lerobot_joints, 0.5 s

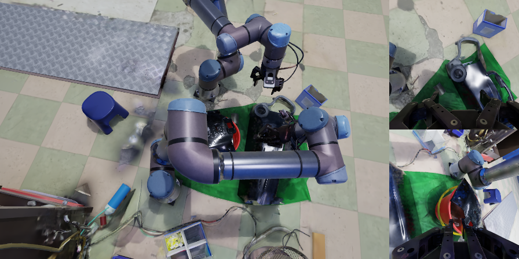R joints 113 -72 74 -50 -82 -63, 327 -4 299, -66 -12 -75, -75 17 64, 19. L joints 49 -129 125 -96 -88 70, 296 257 282, 16 -10 -98, 93 -33 18, 88. Camera 171 -354 1132, -13 33 -94, 93 35 0
{"right_j1.pos": 112.5, "right_j2.pos": -72.0, "right_j3.pos": 73.6, "right_j4.pos": -50.3, "right_j5.pos": -82.1, "right_j6.pos": -62.7, "right_grip.pos": 22, "left_j1.pos": 49.3, "left_j2.pos": -129.0, "left_j3.pos": 124.6, "left_j4.pos": -96.1, "left_j5.pos": -88.1, "left_j6.pos": 70.2, "left_grip.pos": 100}

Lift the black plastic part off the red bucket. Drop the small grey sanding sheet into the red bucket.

{"right_j1.pos": 122.0, "right_j2.pos": -57.1, "right_j3.pos": 62.9, "right_j4.pos": -36.2, "right_j5.pos": -82.2, "right_j6.pos": -76.2, "right_grip.pos": 22, "left_j1.pos": 39.1, "left_j2.pos": -132.4, "left_j3.pos": 137.1, "left_j4.pos": -98.1, "left_j5.pos": -90.4, "left_j6.pos": 107.3, "left_grip.pos": 100}
